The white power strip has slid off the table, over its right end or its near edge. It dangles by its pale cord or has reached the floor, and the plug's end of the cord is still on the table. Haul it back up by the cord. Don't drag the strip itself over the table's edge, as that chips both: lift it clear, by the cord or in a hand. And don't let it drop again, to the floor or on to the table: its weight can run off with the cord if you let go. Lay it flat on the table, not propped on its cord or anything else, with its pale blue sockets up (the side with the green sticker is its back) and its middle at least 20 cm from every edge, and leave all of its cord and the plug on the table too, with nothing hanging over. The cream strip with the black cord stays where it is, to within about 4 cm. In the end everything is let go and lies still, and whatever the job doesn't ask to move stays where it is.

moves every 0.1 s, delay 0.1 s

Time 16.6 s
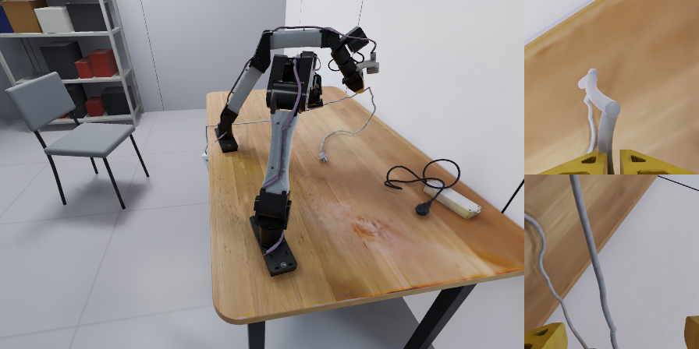C534 R559588520544545577490417555056 L602585523563578499472521406005

hold
hold
hold
hold
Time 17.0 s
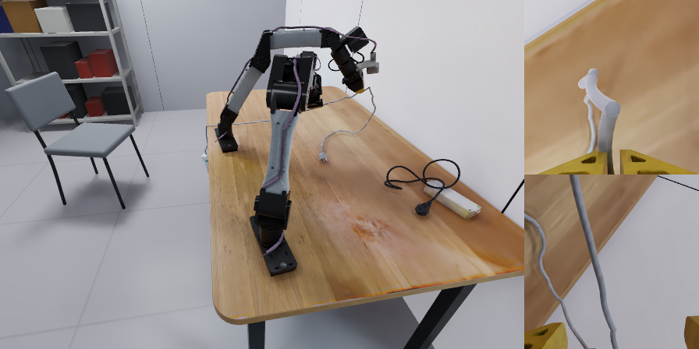C534 R559588520544545577490417555056 L602585523563578499472521406005

hold
hold
hold
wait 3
R505506504500498500489
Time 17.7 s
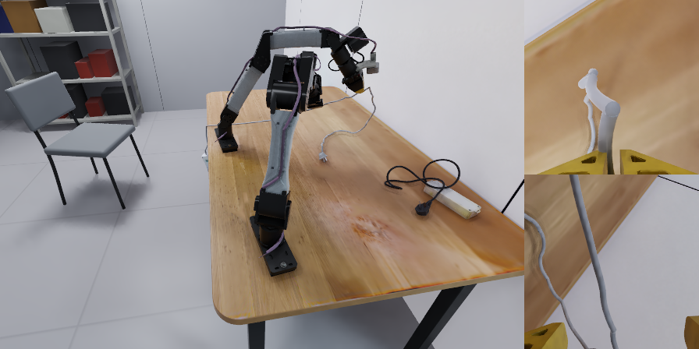C534 R559588520544545577490417555056 L602585523563578499472521406005

R510512508500496499489
R517520515499493499494
R524527520499490498500
R525525522500490498500
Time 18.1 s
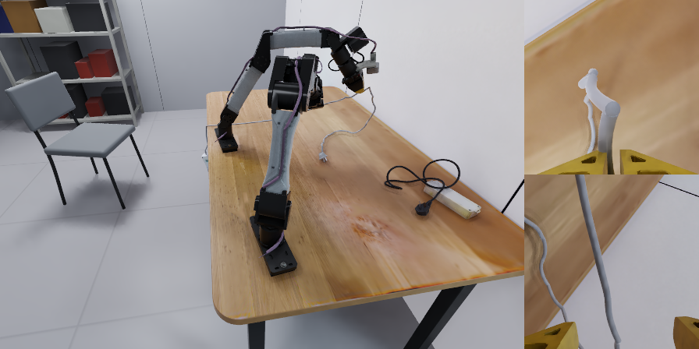C534 R562594523541548578488418556046 L602585523563578499472521406005

R521515524502491497500
R513503526504493497500
R510496528505494497500
R508497526504495497500
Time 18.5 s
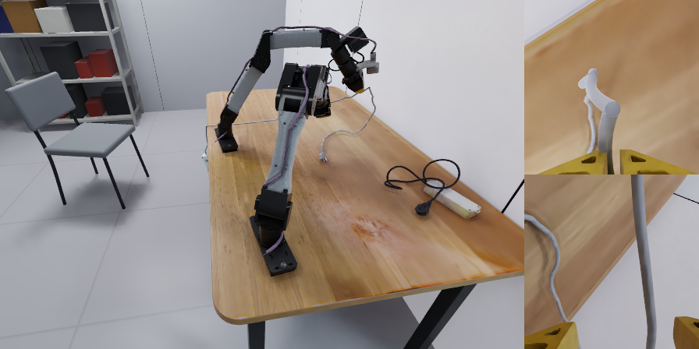C534 R568601528537549579486419556046 L602585523563578499472521406005

R509501524503497498500
R506502517502498498460
R504501510501498498460
R502500505501498498476
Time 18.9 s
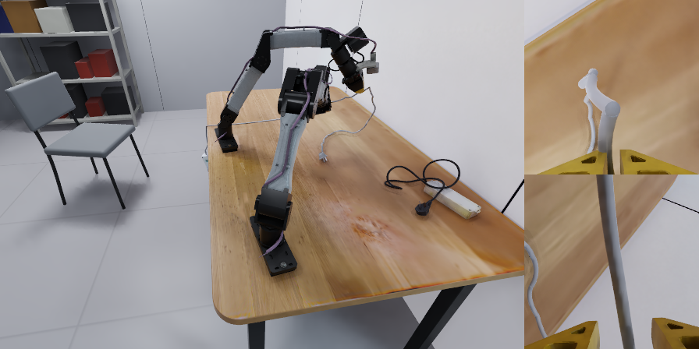C534 R569602533535547581484418554002 L602585523563578499472521406005

R502497504
R502497504
R502497504
R502497504
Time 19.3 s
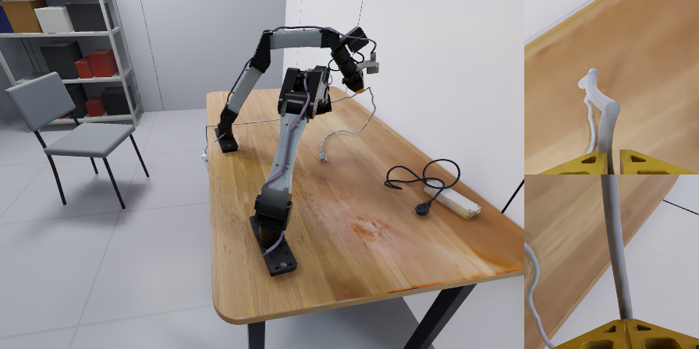C534 R569602533535547581483418554000 L602585523563578499472521406005

R502498504
R503499502
R502499501
R502499500
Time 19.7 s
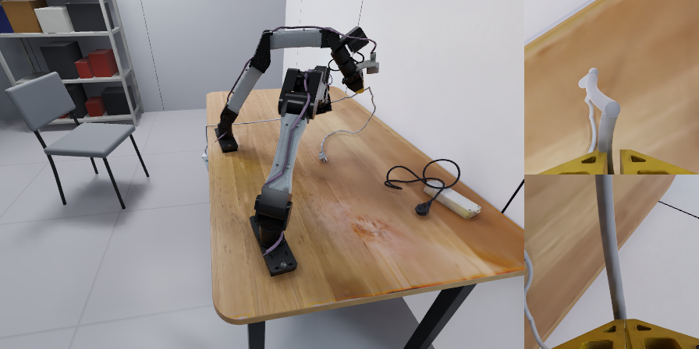C534 R569602534534545582482417553000 L602585523563578500473522406005

hold
hold
hold
hold
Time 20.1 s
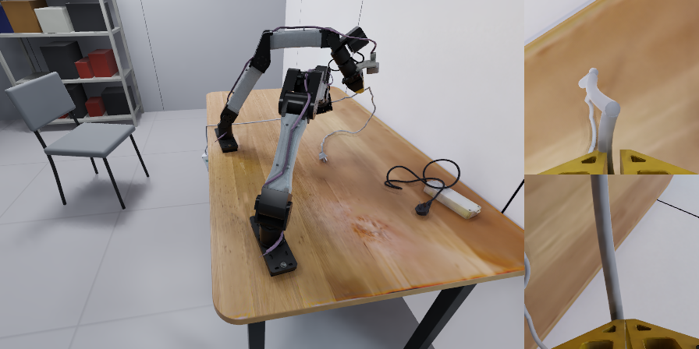C534 R569601534535545582482417553000 L602585523563578500473522406005

hold
R500501500499500501530
R500501500499500501530
R499501500499500501520
R499503498
R499504498
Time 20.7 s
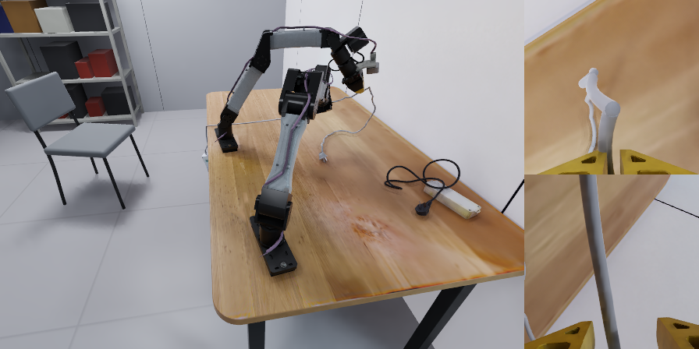C534 R569601535535544583482417552030 L602585523563578500473522406005

R499503498
R502506503
R504508509
R507510513
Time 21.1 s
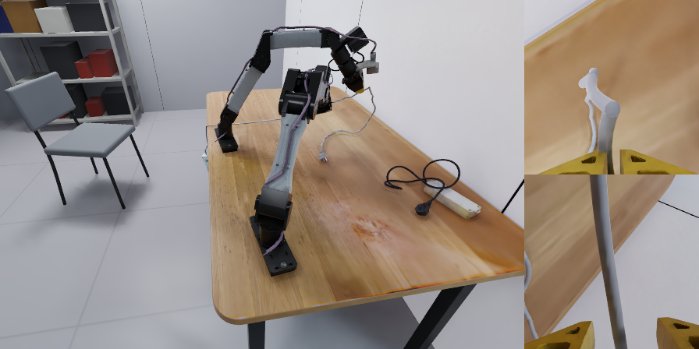C534 R570602536534545582482417553030 L602585523563578500473522406005

R508512514
R505509508500501500471
R503504504500501500471
R501500500500500500488
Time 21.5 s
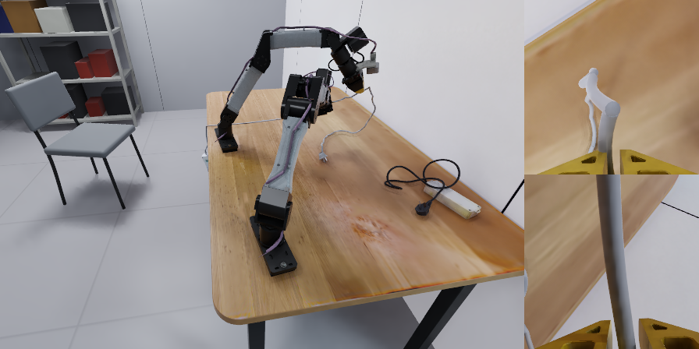C534 R571606539534546582482418554005 L602585523563578500473522406005

R500498500
R500498501
R500498501
R500498501
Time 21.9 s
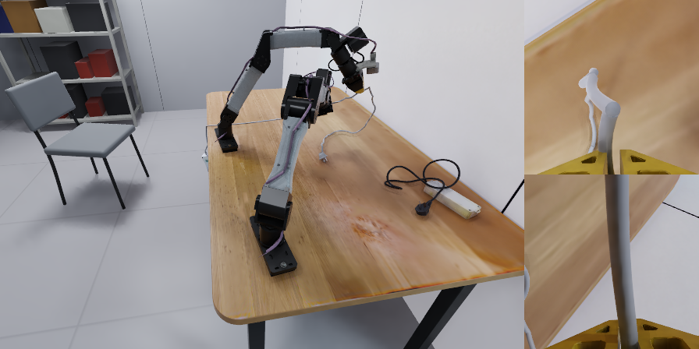C534 R571606539534546582482418554005 L602585523563578500473522406005

R500498501
R500498501
R500498501
R500498501
R500498501
R500498501
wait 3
L500499500500500500536
L500499500500500500536
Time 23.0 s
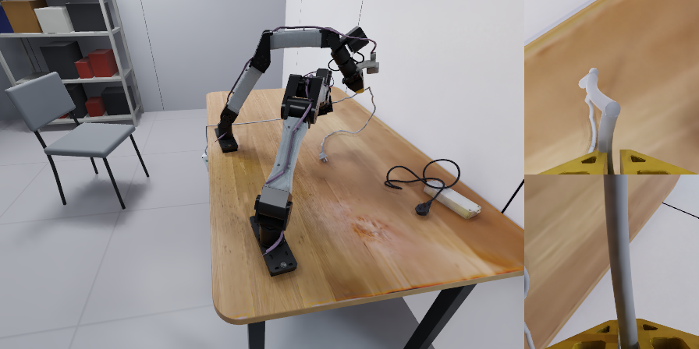C534 R571605539534546582482418554005 L602585523563577500473522406015

L500500500500500500525
hold
hold
hold
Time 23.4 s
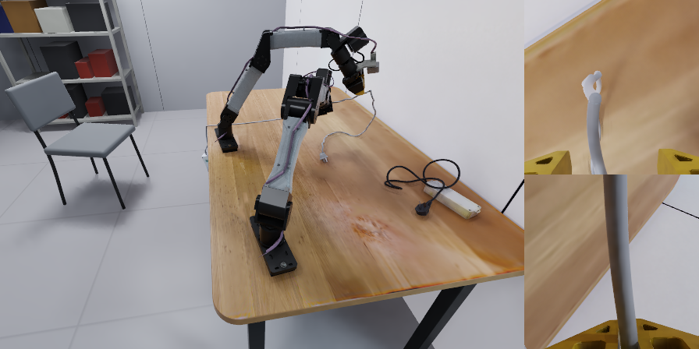C534 R571605539534546582482418554005 L602585523564577500473522406040

L496492500
L493482501
L488467505499499501500
L483460508
L475471525497492504515
L469492543496486508515
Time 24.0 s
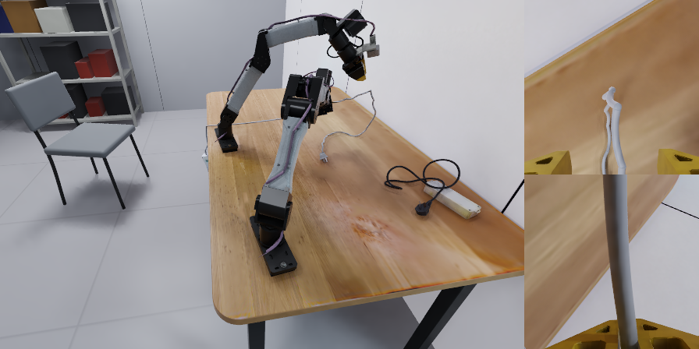C534 R571605539534546582482417554005 L600565524571570499476524406046

L463514562494479513509
L460514571492475511500
L458507573491472507500
L458502572491471504500
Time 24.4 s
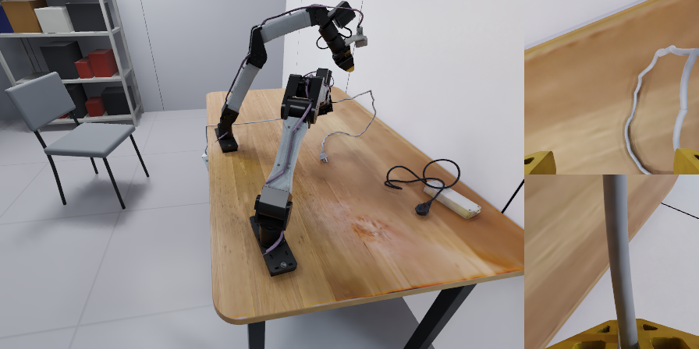C534 R571605539534546582482417553005 L588566546564576510497516401055

L456502568490470503500
L453506566490469504500
L446513560488467506500
L441516556487466507500
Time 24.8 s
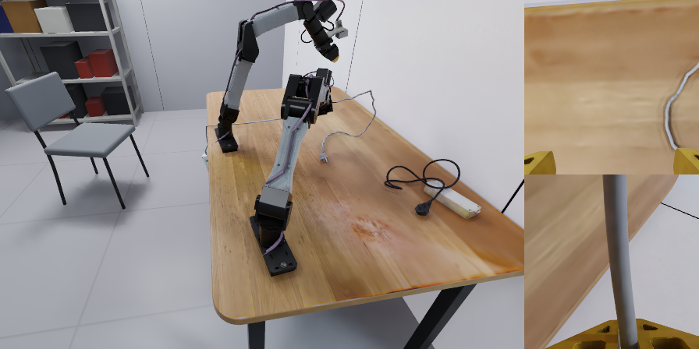C534 R571605539534546582482417553005 L574564568560577523528507404055

L434520548485465508500
L429521543484464508500
L423524534483463509500
L420526528483463510500
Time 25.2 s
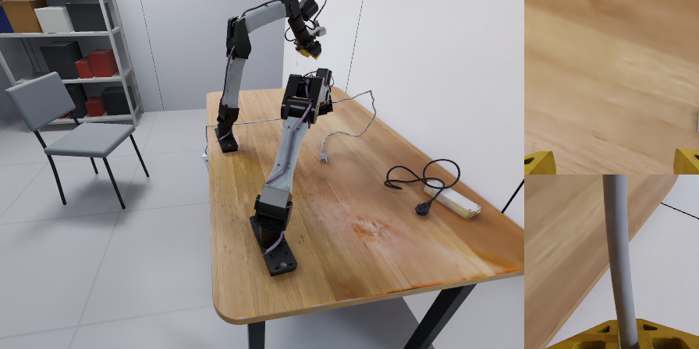C534 R571605539534546582482417553005 L553567583548582530559495420055

L418528523482463510500
L418529521482464510500
L417530519481464510500
L418530517481464510500
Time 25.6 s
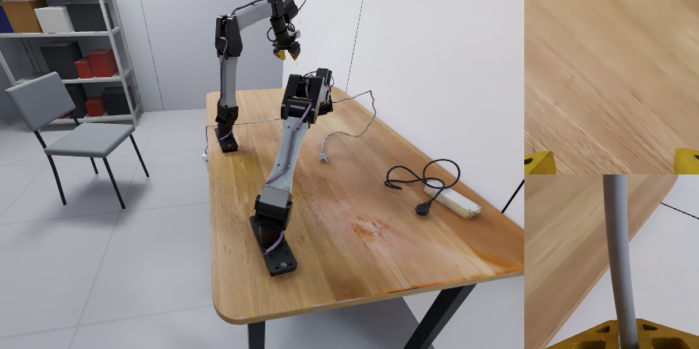C534 R571605539534546582482417553005 L527571592532589533585488449055

L418531511480464510500
L418533507479464509500
L419535498479463508500
L421535492480462506500
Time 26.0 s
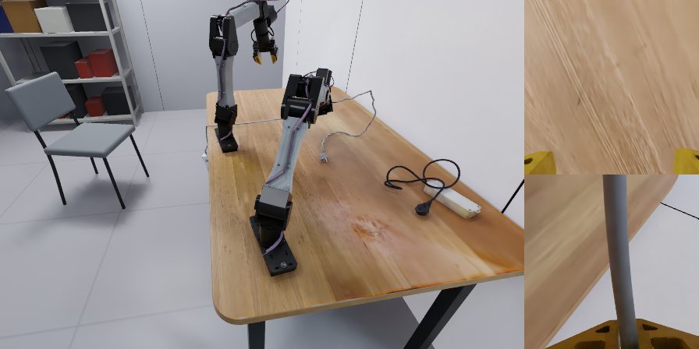C534 R571605539534546582482417553005 L501578598515595527598488487055

L427535483481462505500
L431534479482463503500
L436536473483463502500
L438538468484463501500
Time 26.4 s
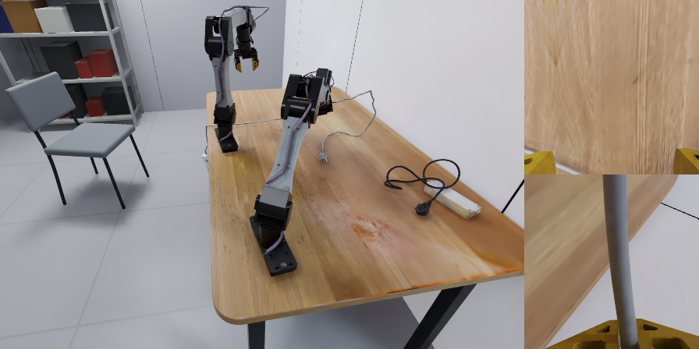C534 R571605539534546582482417553005 L478588595505598517595490528055

L441539464485463501500
L444538464487463500500
L448539464489463500500
L452541464489463500500
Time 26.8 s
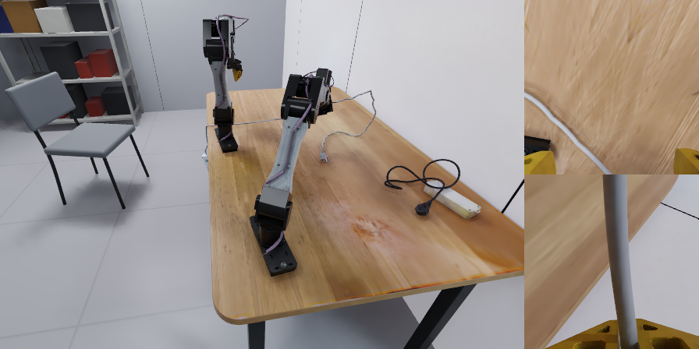C534 R571605539534546582482417553005 L461597585501600509580494560055

L459542464491465499500
L464543465492466499500
L470544464494468499500
L474545465495469499500
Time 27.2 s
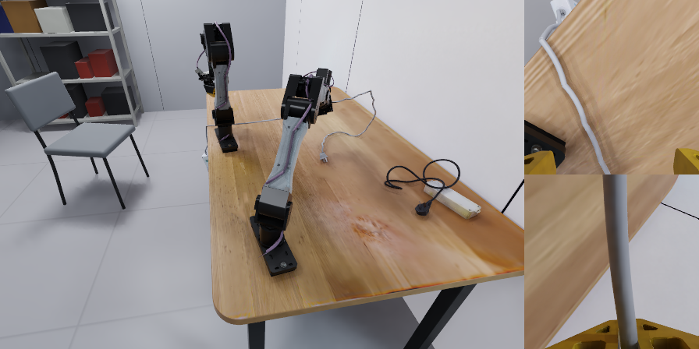C534 R571605539534546582482417553005 L446611573500600503548497588055

L480539470496474499500
L485532475496479499500
L492520484496487499500
L498513489496493499500
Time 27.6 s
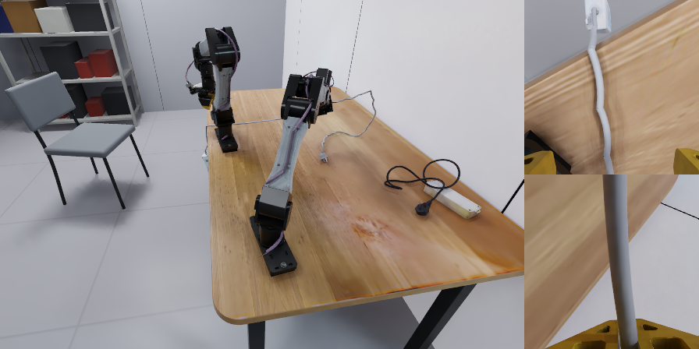C534 R571605539534546582482417553005 L440621566499600504526496597055

L502508491495497499500
L504508489494498498500
L505508487493498497500
L505508486492498497500
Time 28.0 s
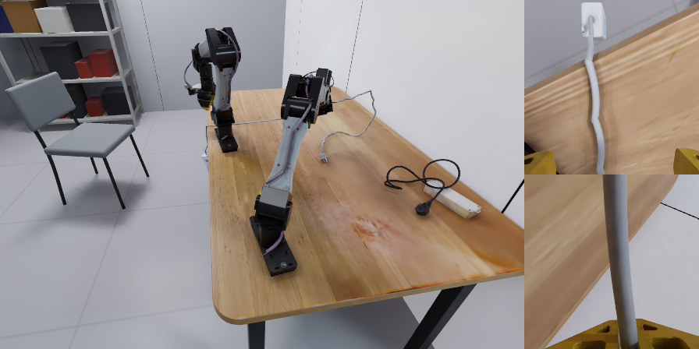C534 R571605539534546582482417553005 L439621568498600506524494597055

L505507487493498497500
L503505490494499498500
L502504492495500499500
L501502495497500500500
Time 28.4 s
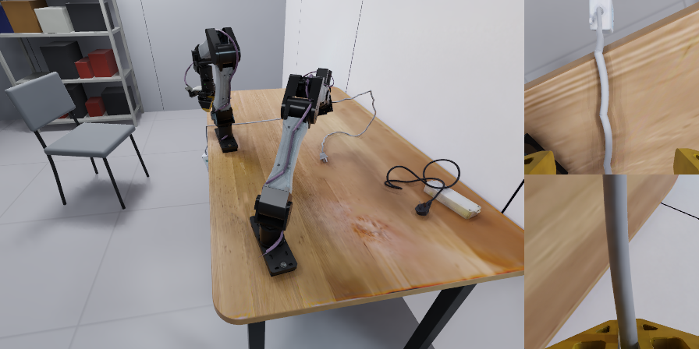C534 R571605539534546582482417553005 L440622566500600502523498597055

L500501497
hold
hold
hold
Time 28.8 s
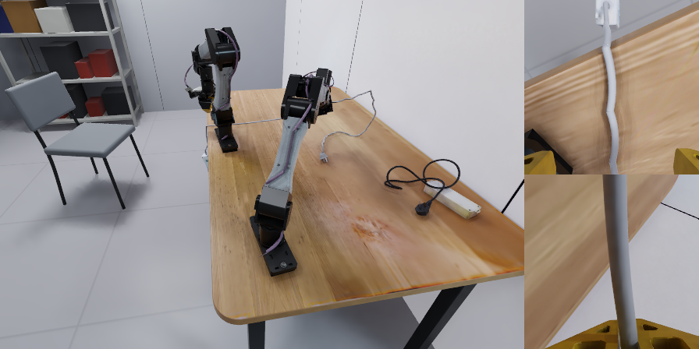C534 R571605539534546582482417553005 L440623565501600501522499597055

hold
hold
hold
hold
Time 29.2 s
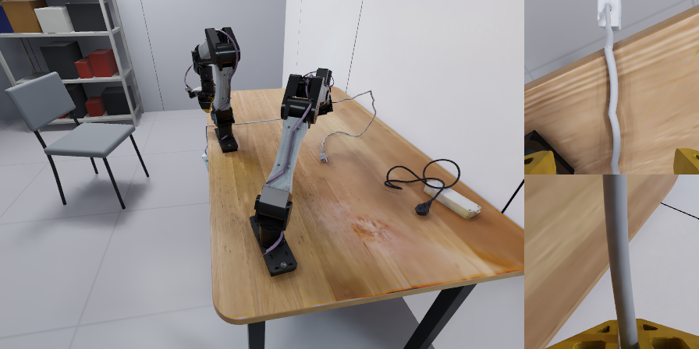C534 R571605539534546582482417553005 L440623565500600500522500597055

L499507500500500500495
L498515499500500500495
L497529498
L495538500
L493539503
